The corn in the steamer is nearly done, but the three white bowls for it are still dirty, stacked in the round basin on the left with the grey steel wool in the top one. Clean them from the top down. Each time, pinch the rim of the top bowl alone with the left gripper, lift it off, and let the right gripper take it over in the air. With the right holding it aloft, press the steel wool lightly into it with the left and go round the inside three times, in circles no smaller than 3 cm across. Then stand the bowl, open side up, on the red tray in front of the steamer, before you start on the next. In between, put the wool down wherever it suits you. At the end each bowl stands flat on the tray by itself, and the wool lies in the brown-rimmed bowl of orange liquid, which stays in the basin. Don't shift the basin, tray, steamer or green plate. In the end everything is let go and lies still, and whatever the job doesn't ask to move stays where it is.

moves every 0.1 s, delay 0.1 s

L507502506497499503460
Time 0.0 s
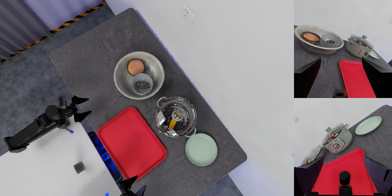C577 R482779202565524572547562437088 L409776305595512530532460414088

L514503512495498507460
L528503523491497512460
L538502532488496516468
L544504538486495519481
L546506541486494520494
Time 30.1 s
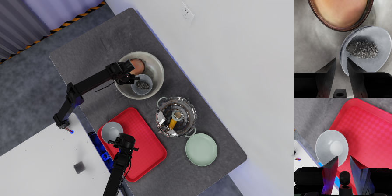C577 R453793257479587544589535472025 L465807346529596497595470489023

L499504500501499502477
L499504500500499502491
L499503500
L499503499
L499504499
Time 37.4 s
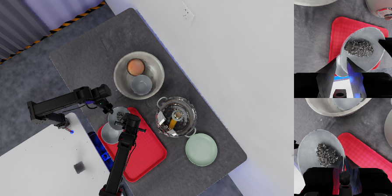C577 R466782282492589546594522473005 L438780298536591478568459439022

L504492496486460513537
L506495495485456514537
L508499494485455514522
L509502494485455514500
L510506494486457514500
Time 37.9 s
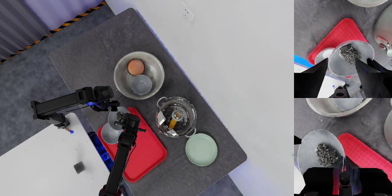C577 R466782282492588546594522474005 L442776296531593479595468500058

L511508494488460513500
L508508495491470510500
L505507496494479507500
L503504499497488504500
L501502500499495502500
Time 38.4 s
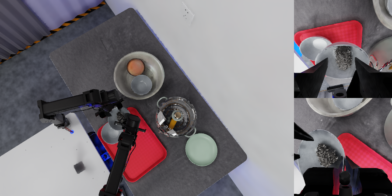C577 R466782282492588546594522474005 L446779293527594478587486547058

hold
hold
hold
L503505498
L507509495499499500500
L511516491
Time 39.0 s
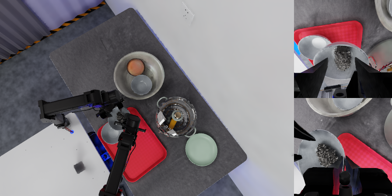C577 R466782282492588546594522473005 L447780292526594478586487550058

L513520489498500499500
L512520489
L511519490
L508514492
L506510495
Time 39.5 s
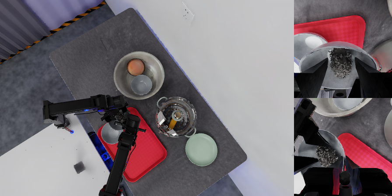C577 R466782282492588546594522473005 L452789288527593477586488550058

L503505498499500500460
L501503499500500500460
L499502499500500500460
L499502499500500500467
L500501499500500500467
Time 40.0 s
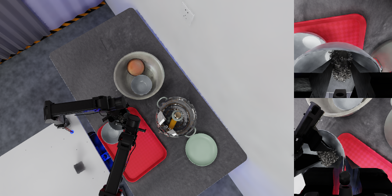C577 R466782282492588546594522473005 L453791287527593477586487550035

L500500499500500500467
L500496502503501499490
L501493506507503498490
L503488511511505496490
L504485514514506495490
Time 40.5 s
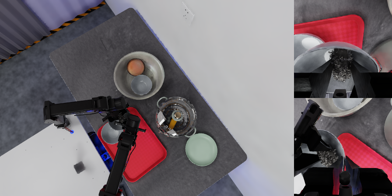C577 R466782282492588546594522473005 L453790288529594481586483548035

L503488512512505496490
L502491509510504497490
L501496506506502498490
L501497504503501499490
L501498502
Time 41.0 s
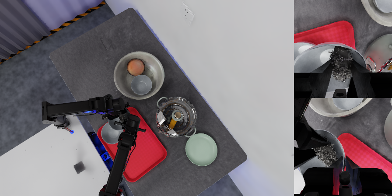C577 R466782282492588546594523473005 L454786292532594492588473540035

L500499502
L500499502
L500499502
hold
L489504504503499509490
L477509507506497518490
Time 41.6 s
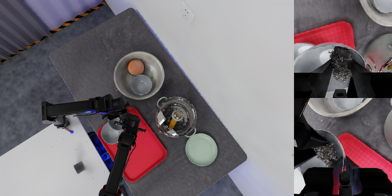C577 R466782282492588546594522473005 L454785292532595493588473539035

L472514497498498522490
L471516487488499521490
R503501500 L481515477478501512490
R503501500 L493513472473501503490
R504500500 L507501474476502492490
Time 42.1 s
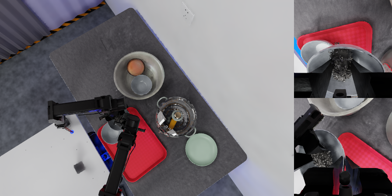C577 R465782282491588546594523474005 L447790287512597478592498540035

R503500501 L519490479481501483490
R500499502 L526487492492500478490
R497499503 L530490502501499477490
R498500502 L523500516513497485490
R498500501 L516508525522495492490
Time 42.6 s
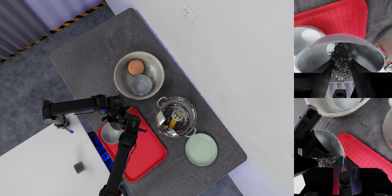C577 R467782282493589546594522473005 L455788284534588466590481540035

R498500501 L498504526524494504490
R498500500 L485496524522494513490
R498501499 L473495516513495521490
R499501498 L466501506505496525490
R501501498 L469511491492498522490
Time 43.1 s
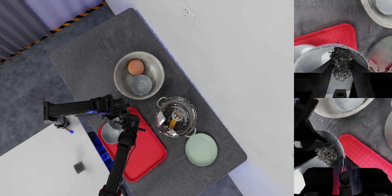C577 R465781283491588547594523474005 L453787292525597494590479538035

R503502498 L474517479482499517490
R504501498 L490512473475501505490
R504500500 L502504471473502496490
R503500501 L516495479480501486490
L525486486486500479490
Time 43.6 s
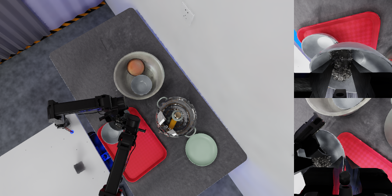C577 R466782281492589545594522473005 L448791284515593467592499540035

R498499502 L528489499499499478490
R497499502 L528496510509498480490
R497499502 L517504521519496491490
R497500501 L506507528524494499490
R498500500 L489501525522494511490
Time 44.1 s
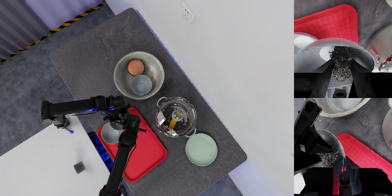C577 R467782282493588546594522473005 L457789287537590477588473539035

R498500500 L477493521519494518490
R498501498 L468498508507496523490
R500502497 L465507497496497525490
R503502497 L475515483484499518490
R504501498 L484519474476500511490
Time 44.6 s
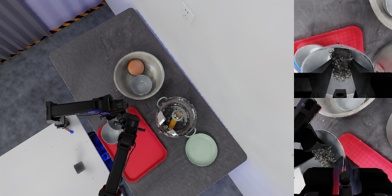C577 R465781282490588547594524475005 L449788291515598490591490540034

R504501499 L499507472474501498490
R504499501 L510496473475502489490
R502499502 L522488485486501481490
R499499503 L529486493494500476490
R497499503 L527494508507498480490
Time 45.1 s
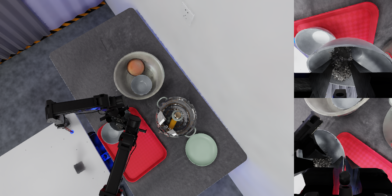C577 R466782281492589545594522473005 L451789283524590463591492540034

R497499502 L523502518515496485490
R498499501 L508505525522495498490
R497500500 L496502528525494507490
R497500500 L480498520518495517490
L469497513512495523490
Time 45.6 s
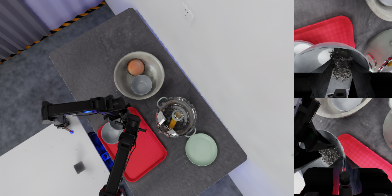C577 R466781282493588547594522473005 L456788291534593489588472538034

R500501497 L467505499499497523490
R502502497 L469512487489498521490
R504501498 L482515476478500512490
R504501499 L494513471473501503490
R504500500 L507497474475502492490
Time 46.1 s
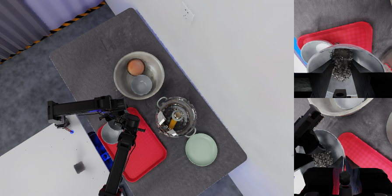C577 R465782282491589546594523474005 L447790287512597478592498540034

R502499501 L518481478480502483490
R500499502 L514482485488501486490
R498499502 L507490491493501493490
R497499502 L501499495496500499490
R497499501 L500500495497500500490
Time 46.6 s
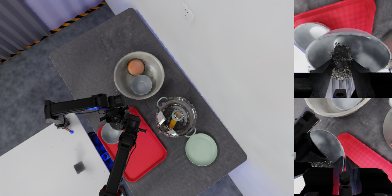C577 R466782282493589546594522473005 L451786281525588460591492540034

L500500495
L500500496
L500500496
L500500497
L500499498
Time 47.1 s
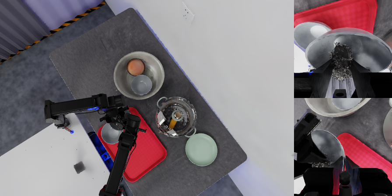C577 R466782282492589546594522473005 L451786281524588459591493540034

L500499498
hold
L498491506502500500490
L497483513506499501490
R504506496500501501495 L498471531512497501490
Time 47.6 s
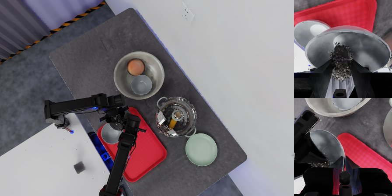C577 R466782282492588546594522473005 L451783281525588459591492540034

R510512490499503501495 L498465548517495501490
R521520478498506503495 L508476563518492500490
R530522470499509504495 L518488568515491499490
R536523465500511504495 L529509568511490498490
R536523464500511504495 L534521565509489497490
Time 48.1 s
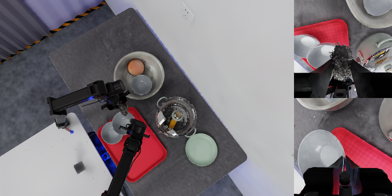C577 R473789273490588546590527467005 L458771304533592479586480547034

R534524465500510505495 L537530562508489497490
R533525465500509505495 L537534561507489496490
R528524469501508504495 L533540559506489497490
R522522474500506504495 L531544558506488498490
R513516483500503503495 L524544550505489500490
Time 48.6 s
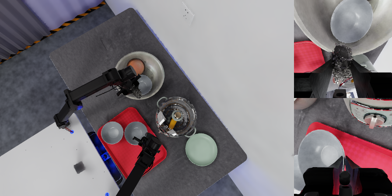C577 R488801257492588548581534452005 L475787330540591491576473559034

R507513489500502502495 L517544543504490502490
R502509493 L509533532504493503490
R500504495 L503525523503495503490
R499502497 L499513514503497502490
R498502496 L499506510503497501490
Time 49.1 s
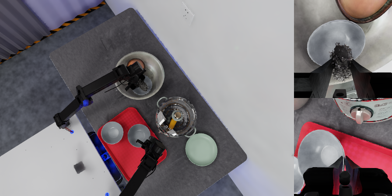C577 R491804254492587549579535450005 L482803343539592496570473566034

R499502496 L498503509503498501490
R499503496 L498501508503498501490
R499502496 L498501508503499501490
R499501497 L497501508503498501490
R499501498 L498501506503499501490
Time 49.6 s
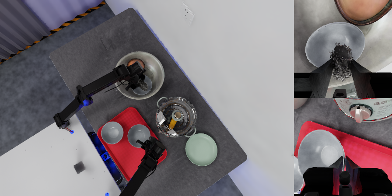C577 R491805254492587548579535450005 L482804344539592497569473567034

L499501504
hold
hold
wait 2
R499503500 L500503500499500501490
R499507499500502501495 L499507500
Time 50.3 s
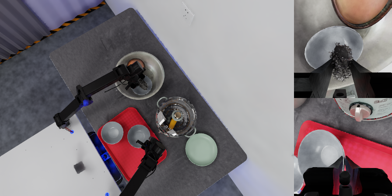C577 R491805253491587548579536450005 L482804345539592499569471567034

R500511499500504501495 L498513499498500503490
R500512500500505500495 L498516499498500503490
R501510501501505500495 L498516499
R502509501500504499495 L498517500499500502490
R502507501500504499495 L500511501
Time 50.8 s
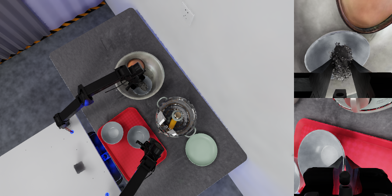C577 R490810252491587548576537446005 L481810345536593498570475567034

R502507501500503499495 L501508501
R502506500500503499495 L500507501
R503504501500502498495 L500503501
R503502501499502498521 L500500501500500500517
R503501501499502498521 L500499501500500500517
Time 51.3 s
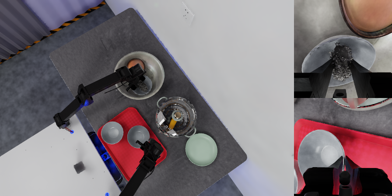C577 R489812252492587549574538444008 L481814345535594497570476567035

R504503499498502498515 L500500500500500500513
R504504498498501498500 L498503499
R504504498497501498500 L498502500
R504504498498501498500
R502504498
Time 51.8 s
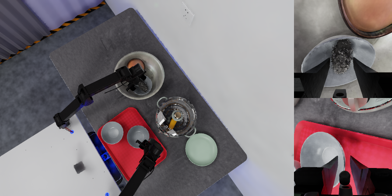C577 R490812253493587550574538444025 L481815345535594497570476567049

R501497495 L495491500501503501500
R501490491 L492482501503507501500
R501475485 L486473505509520501500
R502462483 L482469507514531501500
R501459486 L481475509518540502473
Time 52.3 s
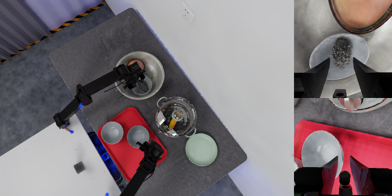C577 R491806249495587548573536443025 L478807346535594498580472553049

R499464488 L483482510519544502473
R497475490 L485491510520547502485
R498482493 L485494510520547502500
R498490497 L488496511520544501500
R498495498 L490499511518541500500
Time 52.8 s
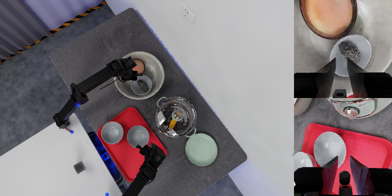C577 R491793245495587548574536443025 L469800351533595502593468482023

R499497499 L494501508514531500500
R499497500 L497501506510522499500
R499497500 L500500503506512499500
R499497500 L502499501503505498500
R500497500 L503498501
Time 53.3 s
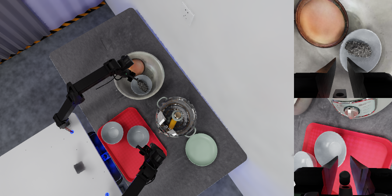C577 R491793245494588548574536443025 L466801354533594505579475444023

R500498500 L503498501
L503498501
L503498501
L502498500
hold
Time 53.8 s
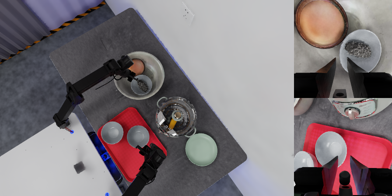C577 R491792245494587548574537443025 L466801354534594505579475444023

hold
hold
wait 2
L500506499499499502500
L499511498498498503500
L499520496498496505500
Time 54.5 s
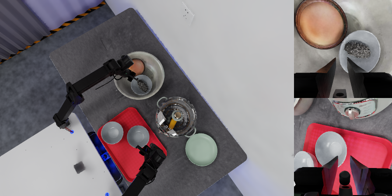C577 R491792245494587549574537443025 L467801354534594506579475444023

L499527495498495507500
L501527497498496506500
L502523499499497505500
L501516501499497503500
L502511501
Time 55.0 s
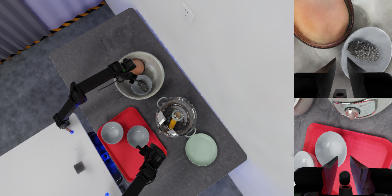C577 R491792245494587549574537443025 L467810353527596504583479448023

L501507501500499501478
L501505501500499501478
L500504500500499501491
L500504500
L500504500
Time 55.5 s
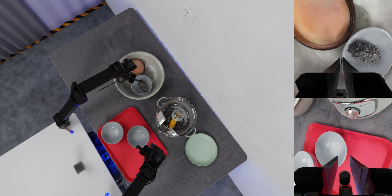C577 R491792245494587549574537443025 L467811353527596504583479449005

L500504500
L500504500
L499504500
L499503500
L499503500
L499503500
L499503500
L499503500
L499502500
L499502500
L499502500
L499502500
L499502500
L499502500
L499502500
L499502500
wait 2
L499494500
L499487499499500499497
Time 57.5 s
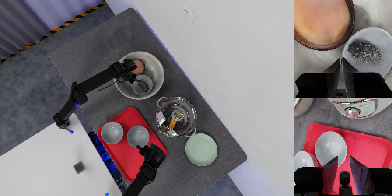C577 R491792245494587549574537443025 L468811353527596505584479449005

L499470497499501496497
L499454496498501492497
L498436490499503487497
L498422485500504482498
L496421469499507480498
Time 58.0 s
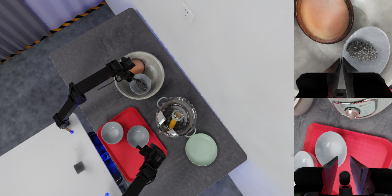C577 R491792245494587549574537443025 L464801352529596505583478449004

L491430457499509481498
R495493506500498499500 L484448446498510486498
R489486513500495498500 L482459441497511489498
R478473527499490495500 L480470439497511490498
R470467536498487493500 L479477438497510491498
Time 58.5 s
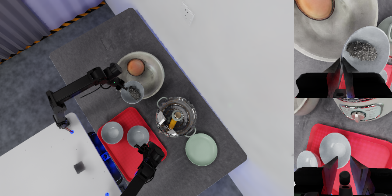C577 R488787249494587549577536447025 L454781331539592500574468441004

R463469544498485492500 L479485439497509491498
R461474546498485492500 L480491440497509490498
R465486542497487493500 L485495449497508490498
R469495537497490494500 L490496456498506489498
R480502526497494496500 L497493470498504489498
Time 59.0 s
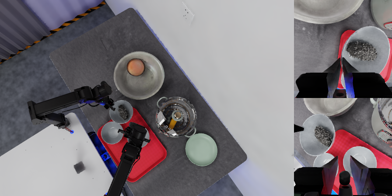C577 R470773272492587548592525469025 L439785305539592493566467433004

R487505518498497497500 L500490478498503490498
R496505508 L506486489498502490498
R500504503 L507483493498502491498
R502503501 L509482495498502491498
R502503501 L508482495498502491498
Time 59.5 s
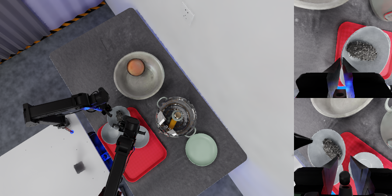C577 R465773278492588546594522474025 L437788299540591493564466432004

R502503501 L508482495497502491498
R502503501 L508482495497502491498
R501502501 L506486495498502493498
L504491497499501496498
L502495498
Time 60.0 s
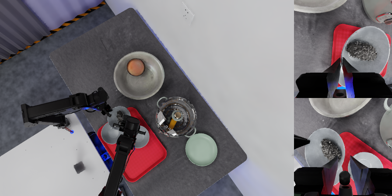C577 R466774278493589546594521473025 L438784298546588491561461431004

L502497499
L501498499
hold
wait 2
R501505503
R502510507
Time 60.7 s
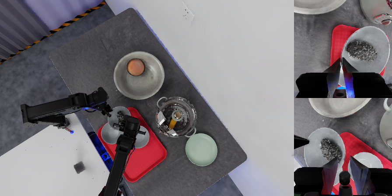C577 R466774278493589546594521473025 L439783298547588490561460431004

R501515509500499501500
R500518509
R499514507
R499509506
R498504504500500501474
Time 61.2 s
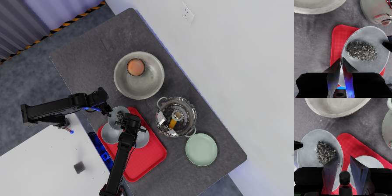C577 R467780282493589545594521473025 L439783298547588490561460431004

R498503502500500501474
R498501500500500500488
R501501500500500499495
R501501500500500499495
R501501500500500499495
hold
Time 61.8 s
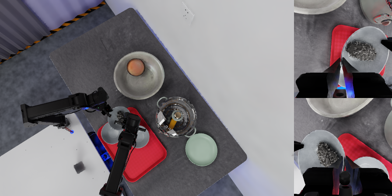C577 R466781282491589546594523473006 L439783298547588490561460432004

hold
hold
hold
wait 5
L500500500500500500520
L500500500500500500520
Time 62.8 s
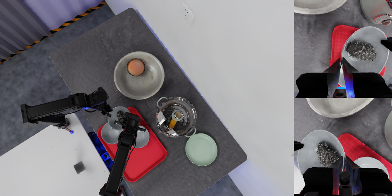C577 R466781283492589546594522474006 L439783298547588490561460432004

L499502501500500501513
R493495503503498504495 L496507504502499503500
R492494503503498504495 L495507504502499503500
R495495503502499503495 L496506504502499503500
R497495502 L497503502
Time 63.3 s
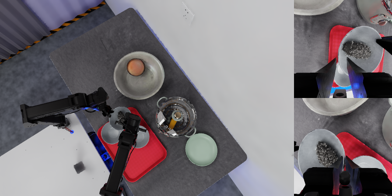C577 R467783282493590544594521472005 L439782297549587489559458431022

R498496502 L496496501498495503500
L495489501495490504500
L498485500489480508500
L500486499485471512500
L503491497482466515536
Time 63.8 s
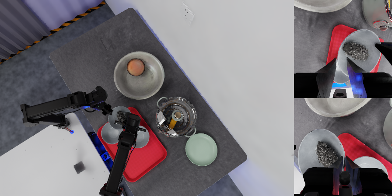C577 R466781282492589545594522473005 L439778298544589489572458446022

L505494495481463516536
L507499495480462516522
L508502494480462516500
L510507493481465515500
L511510492483467514500
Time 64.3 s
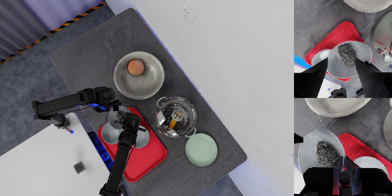C577 R466781282492589545594522473005 L444776296530594483595470505058

L508510493487475511500
L505509494490482508500
L502505496495490505500
L500502498498496503500
L499501498
